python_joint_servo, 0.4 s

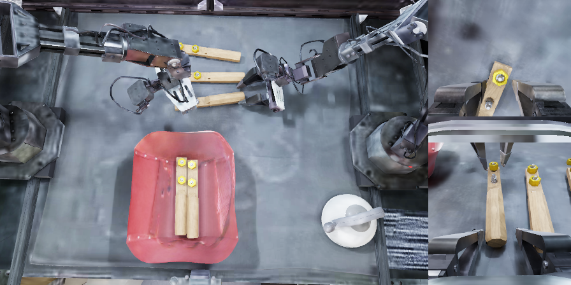R joints -43 19 50 117 47 -157, 151 -92 22, -11 84 -53, 99 12 -1, 40. L joints 17 21 11 -1 59 166, 120 67 38, -2 2 -100, 86 51 0, 31. Camera -246 -27 831, 30 1 -95, 3 -100 0
right.servo_j([-0.748, 0.330, 0.870, 2.045, 0.814, -2.746])
right.gripper.move(0.040)
left.servo_j([0.296, 0.375, 0.184, -0.017, 1.029, 2.902])
left.gripper.move(0.031)

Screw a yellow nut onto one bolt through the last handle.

right.gripper.move(0.039)
left.servo_j([0.298, 0.367, 0.189, -0.036, 1.018, 2.100])
left.gripper.move(0.032)
